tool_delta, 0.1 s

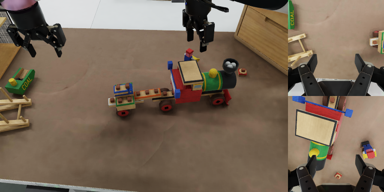R 155 490 588, 9 98 -16, -36 18 91, 78. L -312 450 516, -1 100 0, 100 1 -4, 78. Camera 703, -3 79 61, 100 4 0

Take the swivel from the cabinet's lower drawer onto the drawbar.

R476503503490499546501 L500500500500500500499
